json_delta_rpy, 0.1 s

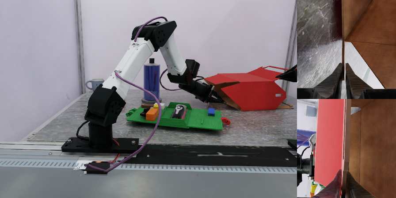R 452 -385 135, 72 66 -22, 6 -37 -93, 2. L 385 -127 35, 19 -88 -43, 7 -43 90, 2. Camera -551 157 300, 96 4 -26, 4 -100 0

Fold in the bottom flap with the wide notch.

{"right": {"position": {"x": -2.9, "y": -0.3, "z": 0.1}, "grip": 0.00}, "left": {"grip": 0.00}}
